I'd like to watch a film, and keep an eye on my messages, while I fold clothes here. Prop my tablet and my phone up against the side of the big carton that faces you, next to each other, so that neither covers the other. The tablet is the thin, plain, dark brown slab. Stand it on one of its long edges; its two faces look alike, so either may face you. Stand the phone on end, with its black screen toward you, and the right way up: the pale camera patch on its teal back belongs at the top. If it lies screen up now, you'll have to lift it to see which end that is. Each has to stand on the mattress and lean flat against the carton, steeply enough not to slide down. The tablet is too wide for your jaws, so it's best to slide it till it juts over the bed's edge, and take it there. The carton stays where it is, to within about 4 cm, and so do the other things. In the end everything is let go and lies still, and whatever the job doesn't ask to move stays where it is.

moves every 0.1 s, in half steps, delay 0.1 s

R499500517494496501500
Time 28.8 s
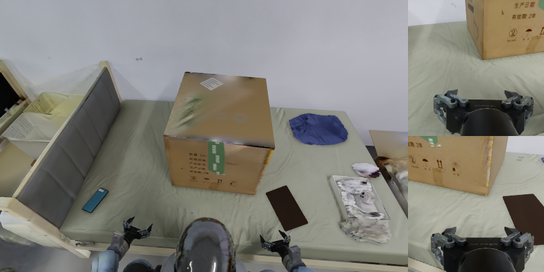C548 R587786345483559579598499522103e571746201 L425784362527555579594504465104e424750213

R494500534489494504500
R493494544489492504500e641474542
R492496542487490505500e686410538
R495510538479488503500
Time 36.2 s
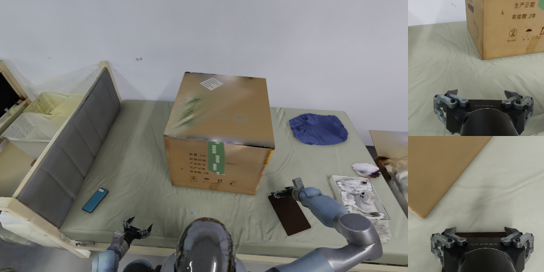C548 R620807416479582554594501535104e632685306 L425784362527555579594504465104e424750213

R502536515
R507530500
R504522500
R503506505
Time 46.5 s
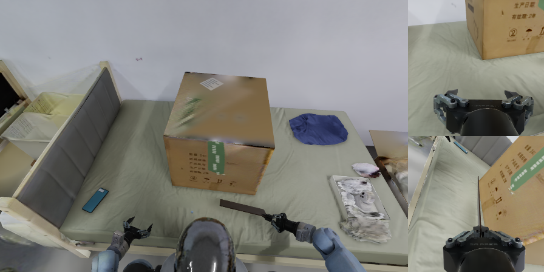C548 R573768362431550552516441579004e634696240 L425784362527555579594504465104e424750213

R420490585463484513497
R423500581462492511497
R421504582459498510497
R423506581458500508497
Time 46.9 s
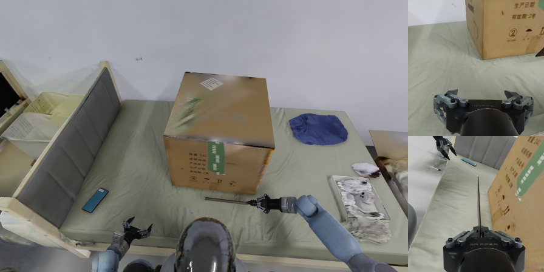C548 R556768378422555529512468594004e640697274 L425784362527555579594504465104e424750213

R423506581458500508497
R450518572473502505497
R476530561486502504497
R498542543492502502497
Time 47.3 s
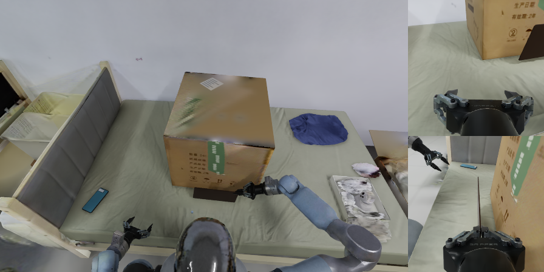C548 R542771392419557515512492599004e635698301 L425784362527555579594504465104e424750213

R503542536
R503528521
R502518511e493494516
R502512503e496490509
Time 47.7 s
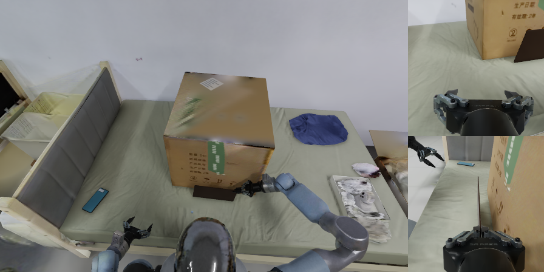C548 R542778397419557514513494599004e632700308 L425784362527555579594504465104e424750213

R503508501
R502508499
R502508499
R503508501
R503508501
R502508499
R503508498
R503508498
R503508498
R503508498
R502508499
R502508499
R505504504502504499514
R506500510503506498513
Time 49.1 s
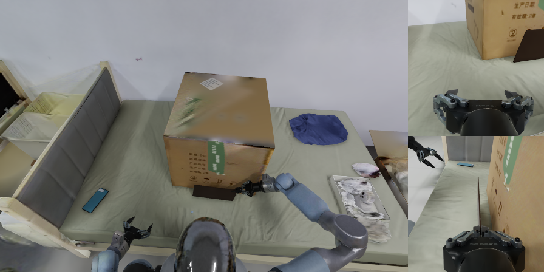C548 R542778398419556514513494599004e632699309 L425784362527555579594504465104e424750213

R510496517508514498517
R510488524515524498510
R511488522520528498513
R506486518521526499509
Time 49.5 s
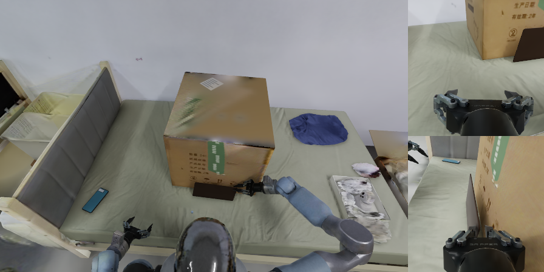C548 R545778403423557530527485595022e634698304 L425784362527555579594504465104e424750213

R511480507513516502507
R521478497505506501500
R530472499
R531470498
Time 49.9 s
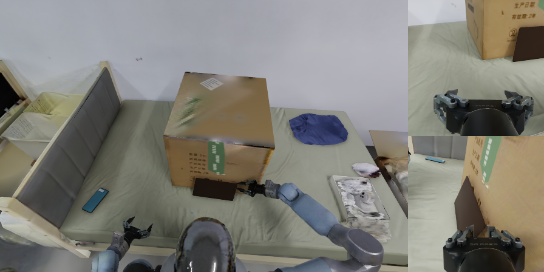C548 R550775405427554543537478590029e637698296 L425784362527555579594504465104e424750213

R535466481
R543462467
R539462456
R531464451
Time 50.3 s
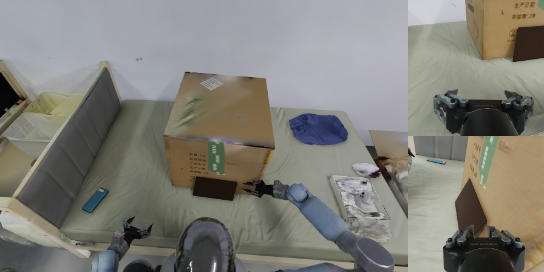C548 R558769400427554543537478590029e639697287 L425784362527555579594504465104e424750213

R516478467
R501488490
R495494499
R496496500
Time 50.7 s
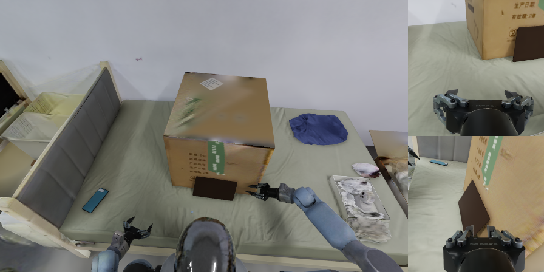C548 R561766395427554543537477590029e640696280 L425784362527555579594504465104e424750213

R496496500
R497496499
R497496499
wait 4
L468502510508508509500
L436506517513516518500
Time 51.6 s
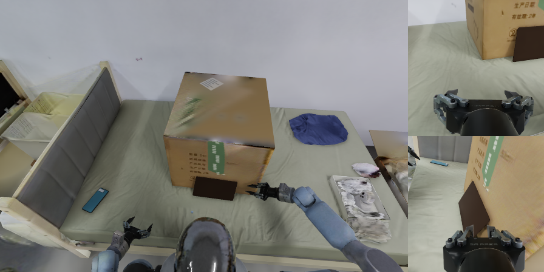C548 R561765395427553543536477590029e640696280 L425783362528554579593505464104e422749213

L387518525517520529500e418480523
L365518531520526534500e408482536
L351526531501526532500
L348526535484522528500
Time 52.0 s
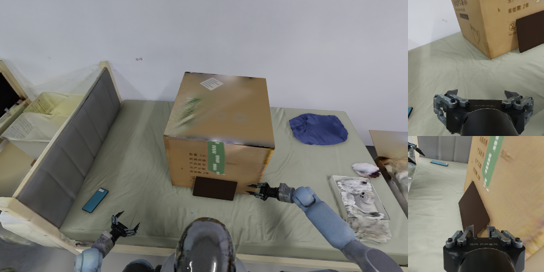C548 R561765395427553543536477590029e640696280 L406785367532551580582527450104e407745220

L362514538465520523495
L375516533447514517495
L386508535445512514495
L391512532445512514500
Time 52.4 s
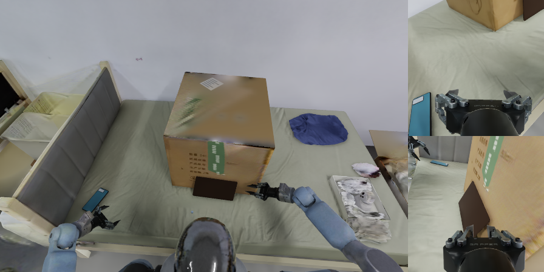C548 R561765395427553543536477590029e640696280 L381789374534575557570521431099e379732242

L385518534445504514500
L381518538446494516500
L381520543457478514500
L384520544469466514500
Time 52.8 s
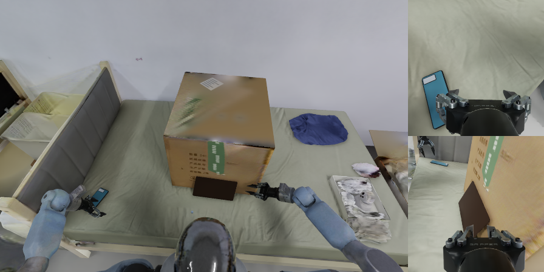C548 R561765395427553543536477590029e640696280 L360792382527593526568501427098e362708274

L381524543477456516500
L382526545480448517500
L411542534485460514500
L438558521488474512500
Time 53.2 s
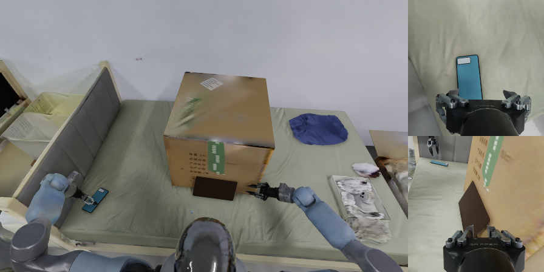C548 R561765395427553543536477590029e640696280 L340796393513597519587498451098e364689300

L469568507492488507500
L488564507
L497540499
L496514498
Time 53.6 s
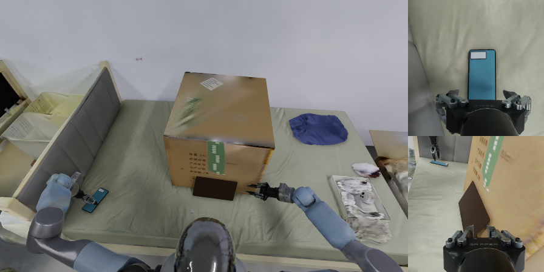C548 R561765395427553543536477590029e640696280 L335807396508598516591499458098e368690312

hold
hold
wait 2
L502512503502498499494
L506524506500498500494
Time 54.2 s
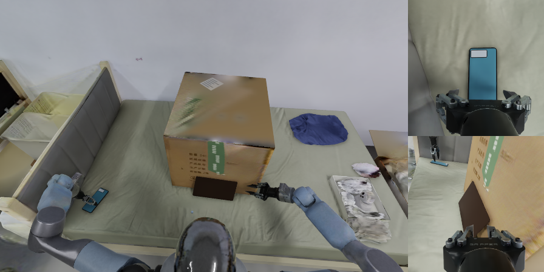C548 R561765395427553543536477590029e640696280 L335808396508598516591499458097e368691313

L507528503498500501493
L505522504
L500512500500500500460
L497504499500500500460
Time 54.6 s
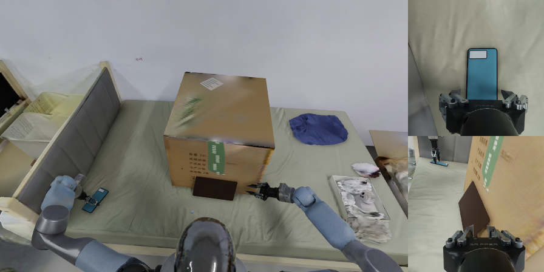C548 R561765395427553543536477590029e640696280 L336813397508598516591499459086e369692315

L503502498500500500469
L506502494499500498480
L501500495499500498480
L501500495500500500480
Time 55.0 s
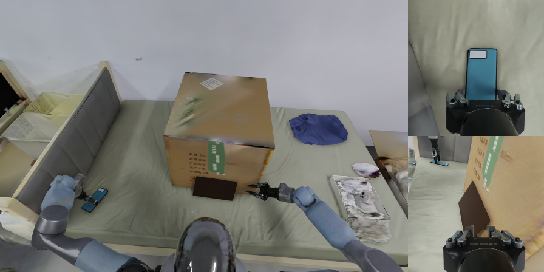C548 R561765395427553543536477590029e640696280 L335812397508598517591500459071e369692315

L500502496
L501502497e505498509
Le504498511
L500502496
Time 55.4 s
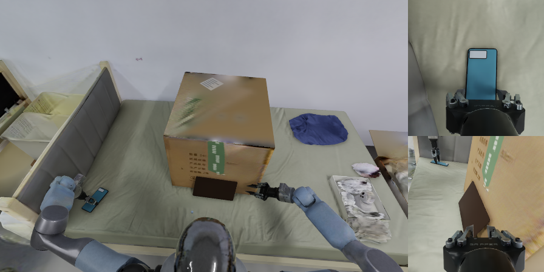C548 R561765395427553543536477590029e640696280 L336812397508598517591500459071e369692315

hold
hold
L509470492499502498490
L518440487500502496490
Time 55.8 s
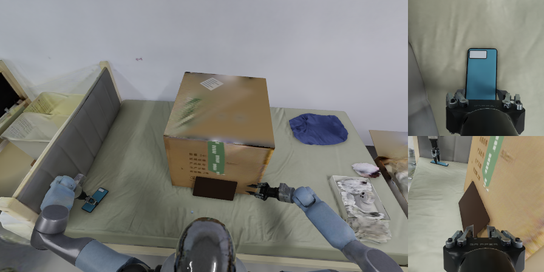C548 R561765395427553543536477590029e640696280 L336812396508598516591500459071e369691314

L569440498506510487490
L619460504510518478490
L650474497510522473490
L644474496508522474490
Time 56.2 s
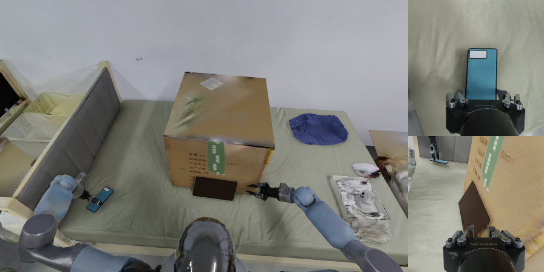C548 R561765395427553543536477590029e640696280 L351803394518597517587492451071e365688304

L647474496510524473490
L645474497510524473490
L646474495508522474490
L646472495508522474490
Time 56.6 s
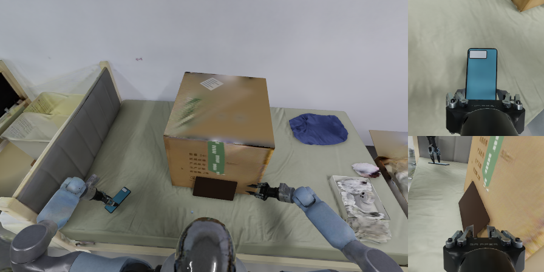C548 R561765395427553543536477590029e640696280 L379800391537591517576481438071e363690297

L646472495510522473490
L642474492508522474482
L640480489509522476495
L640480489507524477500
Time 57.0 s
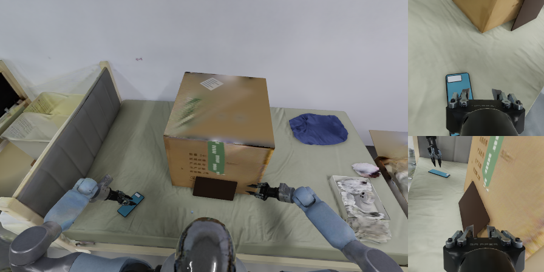C548 R561765395427553543536477590029e640696280 L408794390556582516561472426051e363691296

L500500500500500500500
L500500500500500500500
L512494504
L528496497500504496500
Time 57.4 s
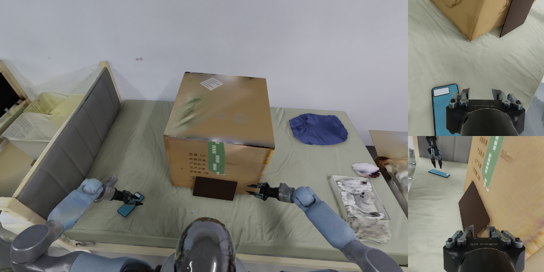C548 R561765395427553543536477590029e640696280 L416793389561578514556471423051e363691297

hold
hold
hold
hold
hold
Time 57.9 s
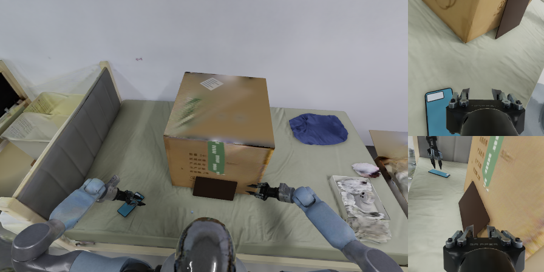C548 R561765395427553543536477590029e640696280 L418793389562578514555470422051e363690298

hold
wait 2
L486510497499488505511
L473522493496476512511
L449526484502476515528
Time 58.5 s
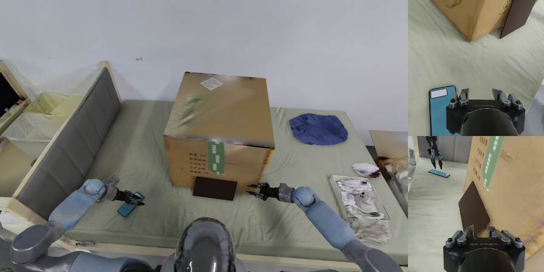C548 R561765395427553543536477590029e640696280 L415794389558580517561471426056e363692295

L430524484511482519522
L407514485517482525527
L400500488521482527517
L422506502517484520512
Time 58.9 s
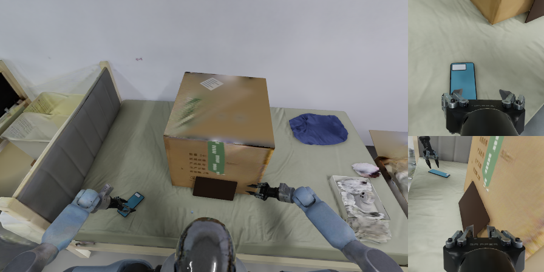C548 R561765395427553543536477590029e640696280 L397800386540587530575488434087e361702279

L447522508510486517505
L483540515503494510500
L511554514
L508536509
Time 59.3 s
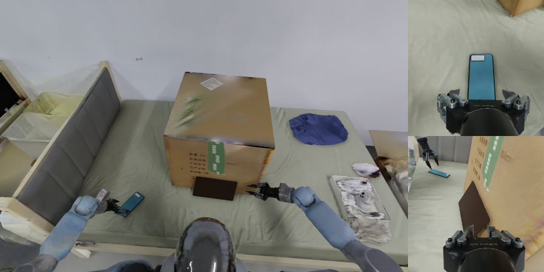C548 R561765395427553543536477590029e640696280 L389805388529587539580500440095e362707272

L497514499
hold
hold
hold
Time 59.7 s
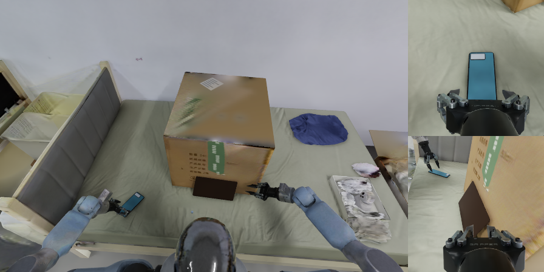C548 R561765395427553543536477590029e640696280 L389808389529588538580499440095e361703277

hold
L506510506
L509520511
L507524508499500503494
L502524503499498503494
L502516496498500501460
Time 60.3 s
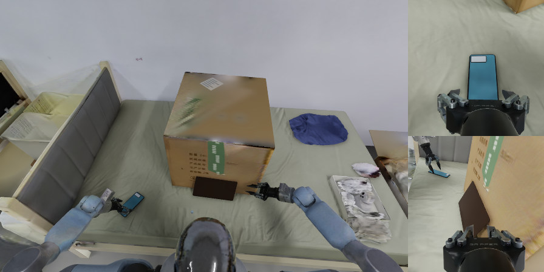C548 R561765395427553543536477590029e640696280 L391811392529588539580500440093e361700282

L500508496497500499460
L499502498500500500469
L495506496498500501480
L497506495498500501480
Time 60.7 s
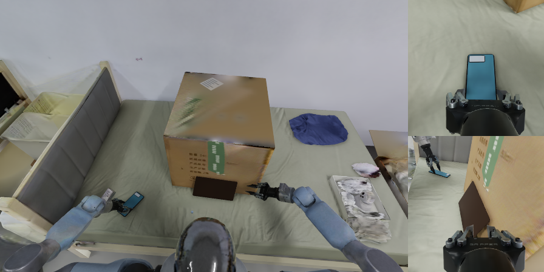C548 R561765395427553543536477590029e640696280 L392812392529588539580500440071e361698284

L497506495498500501480
L497504495
L497504495
L497504495
L497504495
L498504497
L498504497
L498504497
L497504495
L497504495
L498504497
L506472490499502498490
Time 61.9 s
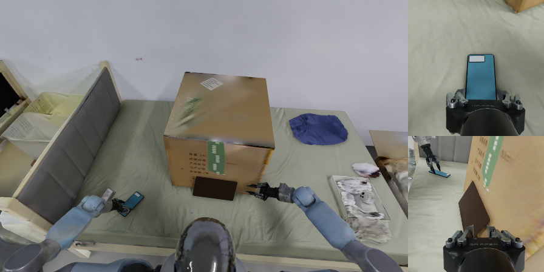C548 R561765395427553543536477590029e640696280 L391812392529588539580500440071e361699283

L513440483497502495490
L574424491500510472490
L624420505502520457490
L637436491497522453490
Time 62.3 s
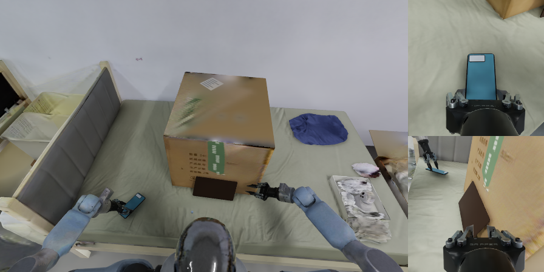C548 R561765395427553543536477590029e640696280 L400804386540585533577488437071e361704277

L632442484495522452490
L631444482494518450490
L628446480492516451490
R477498488490500511510 L626446474492516451490
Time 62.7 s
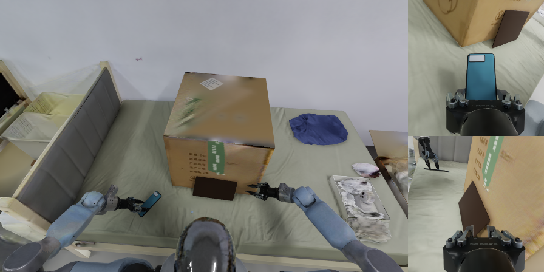C548 R561765395427553543536477590029e640696280 L428792383572566522558461429071e362697287

R453496477482500520510 L628444473492514451490
R424498462467498531525 L627444471491512450490
R405498450458496539520 L630442472490512448490
R402494449455496541532 L630440472490508448490
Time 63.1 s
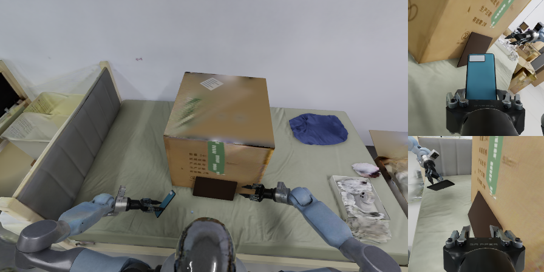C548 R549763390418546535539500592048e639697284 L453780378592537513534439428071e365690303

R407490449453498542522 L628440473489506451490
R409484452453498542531 L621442472490502452490
R410482451451498543521 L617440477491500454490
R419478458450500541522 L611442476488496453490
